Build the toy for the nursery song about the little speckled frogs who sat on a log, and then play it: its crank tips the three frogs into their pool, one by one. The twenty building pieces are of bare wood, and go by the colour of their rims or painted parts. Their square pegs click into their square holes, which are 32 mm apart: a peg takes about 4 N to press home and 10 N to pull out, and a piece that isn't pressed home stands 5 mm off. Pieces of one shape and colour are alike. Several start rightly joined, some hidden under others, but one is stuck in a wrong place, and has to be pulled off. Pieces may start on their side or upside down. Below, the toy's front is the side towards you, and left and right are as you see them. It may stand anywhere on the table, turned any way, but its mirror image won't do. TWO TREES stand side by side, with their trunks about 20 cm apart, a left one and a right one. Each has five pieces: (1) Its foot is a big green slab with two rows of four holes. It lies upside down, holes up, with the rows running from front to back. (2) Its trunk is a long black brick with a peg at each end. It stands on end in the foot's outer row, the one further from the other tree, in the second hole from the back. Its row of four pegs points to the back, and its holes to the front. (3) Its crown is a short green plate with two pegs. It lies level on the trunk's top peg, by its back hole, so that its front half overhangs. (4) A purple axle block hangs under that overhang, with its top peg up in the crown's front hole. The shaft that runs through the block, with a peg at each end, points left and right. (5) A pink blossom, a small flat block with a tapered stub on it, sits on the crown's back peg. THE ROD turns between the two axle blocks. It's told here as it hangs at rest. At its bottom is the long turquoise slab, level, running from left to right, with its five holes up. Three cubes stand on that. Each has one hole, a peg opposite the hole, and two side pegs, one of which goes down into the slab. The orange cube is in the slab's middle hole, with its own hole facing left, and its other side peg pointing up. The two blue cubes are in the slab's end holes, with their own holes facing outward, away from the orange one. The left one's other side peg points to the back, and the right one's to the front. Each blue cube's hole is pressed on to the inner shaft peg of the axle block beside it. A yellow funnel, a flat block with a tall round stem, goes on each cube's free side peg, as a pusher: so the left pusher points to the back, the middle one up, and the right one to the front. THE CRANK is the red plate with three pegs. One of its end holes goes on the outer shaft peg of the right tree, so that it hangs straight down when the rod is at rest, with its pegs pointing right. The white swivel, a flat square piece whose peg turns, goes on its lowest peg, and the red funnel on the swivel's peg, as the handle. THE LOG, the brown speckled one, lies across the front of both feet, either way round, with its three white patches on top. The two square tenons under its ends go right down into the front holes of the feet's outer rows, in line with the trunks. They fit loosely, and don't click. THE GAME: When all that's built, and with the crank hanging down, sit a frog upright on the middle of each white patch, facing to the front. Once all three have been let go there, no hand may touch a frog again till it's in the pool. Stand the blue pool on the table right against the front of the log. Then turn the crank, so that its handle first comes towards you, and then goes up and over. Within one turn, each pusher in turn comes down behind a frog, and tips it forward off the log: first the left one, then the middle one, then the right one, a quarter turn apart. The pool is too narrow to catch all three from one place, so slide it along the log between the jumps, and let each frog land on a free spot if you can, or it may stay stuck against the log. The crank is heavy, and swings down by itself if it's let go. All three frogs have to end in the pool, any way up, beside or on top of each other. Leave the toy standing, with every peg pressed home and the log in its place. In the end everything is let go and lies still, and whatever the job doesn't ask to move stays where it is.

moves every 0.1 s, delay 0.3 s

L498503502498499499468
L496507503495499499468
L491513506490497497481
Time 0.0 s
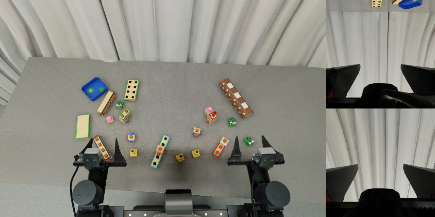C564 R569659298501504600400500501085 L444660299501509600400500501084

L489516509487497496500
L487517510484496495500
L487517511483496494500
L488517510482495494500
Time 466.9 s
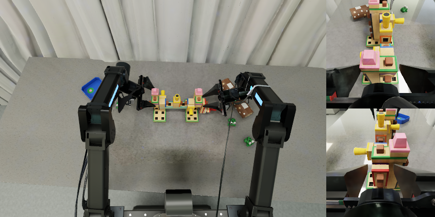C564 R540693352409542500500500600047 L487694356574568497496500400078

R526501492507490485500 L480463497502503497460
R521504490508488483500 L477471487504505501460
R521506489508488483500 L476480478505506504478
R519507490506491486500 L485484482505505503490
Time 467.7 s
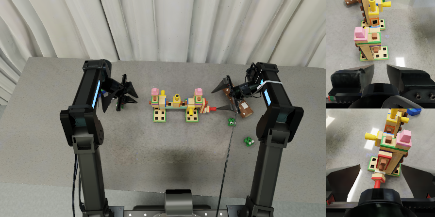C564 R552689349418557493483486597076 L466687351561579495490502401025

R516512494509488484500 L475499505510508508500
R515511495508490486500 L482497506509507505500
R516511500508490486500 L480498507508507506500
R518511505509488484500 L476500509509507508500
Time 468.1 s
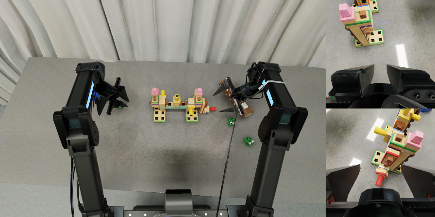C564 R554690346426566491470480593076 L455692348548587495480505402025

R516510504507490486500 L483498508508506505500
R516512504506490486500 L482500509508507506500
R518513506507488484500 L478501510509508508500
R516511504506490486500 L485499510508506505500
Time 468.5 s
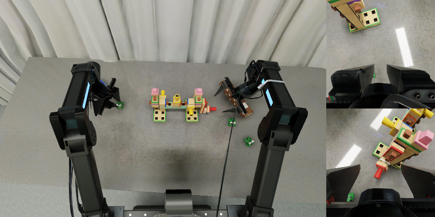C564 R556691346435575490456474586076 L444695349534594497470508405025

R516510504505490486500 L482499511509507506500
R518510507507488485500 L478501513510508508500
R516509506505491487500 L485498511509507506500
R516509505505490486500 L483497513509507506500
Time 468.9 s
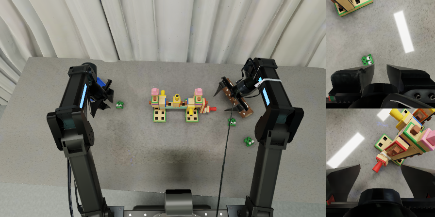C564 R558694348444582489443472578076 L434700351520598501461508408025

R518510507506488484500 L478499516510508508500
R517509506505490486500 L485498514509507506500
R516508507505490486500 L482499515510507507500
R518509508506489484500 L478501518511509508500
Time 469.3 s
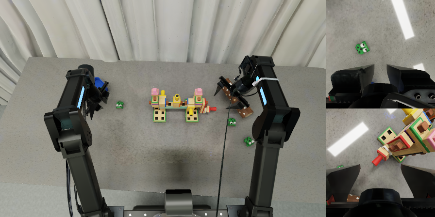C564 R560695350454588489431472567076 L425703352505600505452507413025

R517508507505491485500 L484498518510508506500
R517507509505490486500 L482498521509507506500
R519507511506489485500 L479501523509508508500
R517507508505490485500 L483502522509508507500
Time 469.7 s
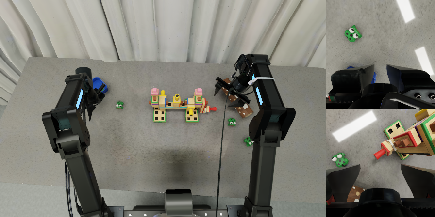C564 R562697352465593490420476556076 L414707355490599512444505417025

R517507509505491485500 L484501527509508507500
R518507511506490485500 L484501534510509507500
R518506511505490485500 L486501534509509507500
R518506512506489484500 L487506533509508506500
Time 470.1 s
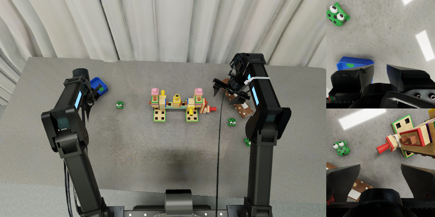C564 R563698355476597492412482544076 L405710360477595519437501422025

R519507513506487482500 L488512533509508506500
R518505511505491485500 L495508525508507503500
R518504513505491484500 L500502519506505500500
R519505514505489482500 L502498518506504498500
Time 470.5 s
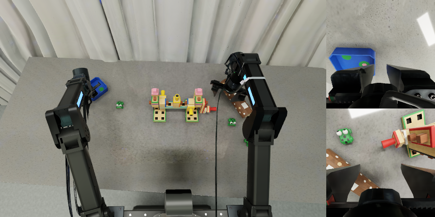C564 R565700357489599495405491530076 L397716369466590527431496427025

R519506517506486479500 L504498514505504497500
R519505518506485479500 L506496510504504496500
R520505519505486479500 L506492510505503496500
R520506518504487479500 L506492510505503496500
